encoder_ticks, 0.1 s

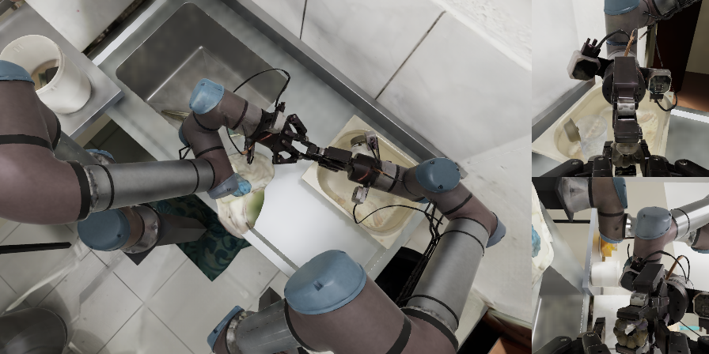R joints 84 -55 84 -29 -29 -90, 494 26 1109, -38 92 0, -1 0 100, 53. L joints 64 -80 131 -193 -124 -154, 492 30 1109, 33 -78 -52, -92 -38 -2, 29. Camera 264 -24 1893, 13 12 -98, 66 -75 0
3003,1425,3009,1713,1717,1021,53,2772,1143,3539,-151,635,291,29

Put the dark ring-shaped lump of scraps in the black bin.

3002,1425,3008,1714,1716,1021,49,2772,1143,3539,-151,635,291,0
